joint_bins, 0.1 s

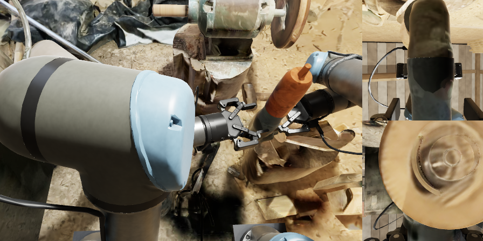R joints -108 -109 -111 -119 147 17, 349 -261 365, -24 95 -22, -97 -24 0, 54. L joints -104 -122 -137 65 28 192, 340 -226 407, 24 -96 -13, 97 24 0, 78. Camera 79 4 942, 44 -2 -90, -4 -100 1

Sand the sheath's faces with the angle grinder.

128 128 128 128 128 128 40 123 125 133 128 133 125 226
